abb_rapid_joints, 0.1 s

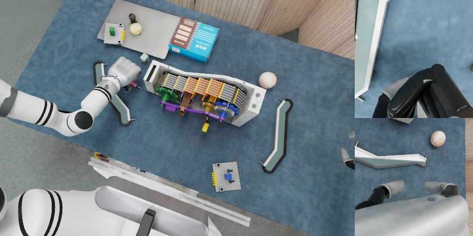R joints -27 -81 64 -93 44 -36 201, 349 -408 218, 43 40 -81, 88 -1 47, 31, tips 3 97 124, -7 125 146, -14 81 85, -30 80 74, -46 82 66. L joints -35 -89 -9 -96 36 63 64, 386 258 23, -3 -17 -98, 99 -16 0, 11, tips 7 100 116, 27 111 141, 22 86 74, 40 82 70, 57 84 62. Camera 138 -5 751, 24 8 -97, 33 -94 1
T_ROB_R: MoveAbsJ [-26.8,-81.1,64.5,-93.3,44.2,-36.4,200.7], vmax, fine, tool0;
T_ROB_R: g_MoveTo 31.2;
T_ROB_R: Set_thumb [2.8,96.7,123.7];
T_ROB_R: Set_index [-7.5,125.3,146.1];
T_ROB_R: Set_middle [-13.6,80.8,85.4];
T_ROB_R: Set_ring [-29.8,80.4,74.2];
T_ROB_R: Set_little [-46.4,81.9,66.3];
T_ROB_L: MoveAbsJ [-35.3,-88.6,-8.7,-95.9,35.6,62.5,63.7], vmax, fine, tool0;
T_ROB_L: g_MoveTo 11.1;
T_ROB_L: Set_thumb [6.6,99.7,115.6];
T_ROB_L: Set_index [27.1,111.3,140.8];
T_ROB_L: Set_middle [21.6,86.0,73.6];
T_ROB_L: Set_ring [40.4,81.7,69.7];
T_ROB_L: Set_little [56.8,83.9,61.6];

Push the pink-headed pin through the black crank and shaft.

T_ROB_R: g_MoveTo 33.7;
T_ROB_R: Set_thumb [2.8,96.8,123.6];
T_ROB_R: Set_index [-7.5,124.8,145.9];
T_ROB_R: Set_little [-46.5,81.8,66.5];
T_ROB_L: MoveAbsJ [-35.5,-85.5,-8.5,-99.9,36.3,63.0,64.8], vmax, fine, tool0;
T_ROB_L: g_MoveTo 0.0;
T_ROB_L: Set_thumb [6.7,99.7,115.7];
T_ROB_L: Set_little [56.8,83.9,61.7];
